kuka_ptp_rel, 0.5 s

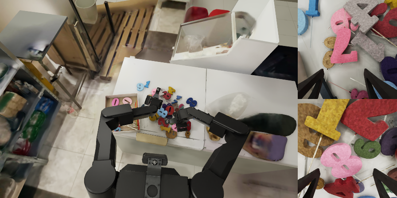R joints -71 37 96 -89 -56 45 65, 405 -165 33, 1 -1 -100, 97 24 1, 92. L joints 65 -11 -90 77 62 57 -61, 556 24 51, 48 6 -87, -20 -96 -18, 71. Camera 6 22 1140, 46 3 -89, 8 -100 1

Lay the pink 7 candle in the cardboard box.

R: PTP_REL {A1 0.29, A2 -0.11, A3 -0.16, A4 0.07, A5 0.11, A6 -0.06, A7 0.05}
R: GRIP(92.5)
L: PTP_REL {A1 -0.17, A2 0.13, A3 0.00, A4 -0.15, A5 -0.06, A6 0.05, A7 0.12}
L: GRIP(71.7)
